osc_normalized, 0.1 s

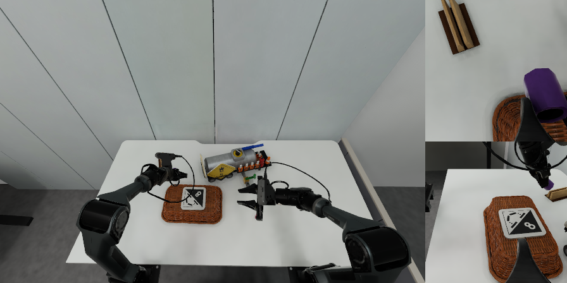R 250 -69 241, 17 92 -35, 99 -16 5, 39. L 406 233 142, 50 -4 -86, -8 -100 0, 30. Camera -60 24 955, 63 2 -77, 1 -100 -2

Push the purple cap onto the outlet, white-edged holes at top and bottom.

[0.001, -0.003, 0.001, 0.000, 0.000, 0.000, 0.23, -0.015, -0.066, 0.029, 0.091, -0.086, -0.202, 1.00]
